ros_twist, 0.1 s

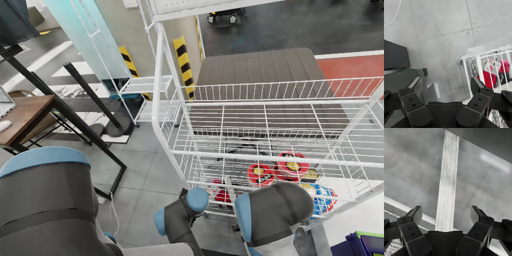R 374 -30 199, 1 -3 -100, -45 89 -3, 75. L 345 215 549, 3 23 -97, 98 -20 -2, 75. Camera 183 32 1400, 60 26 -75, 18 -97 -19

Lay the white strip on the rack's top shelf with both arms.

right_twist: {linear: {x: 0.000, y: 0.005, z: -0.023}, angular: {x: 0.03, y: 0.00, z: -0.07}}
right_gripper: {position: 0.075}
left_twist: {linear: {x: 0.000, y: -0.005, z: -0.012}, angular: {x: -0.01, y: 0.02, z: 0.07}}
left_gripper: {position: 0.075}
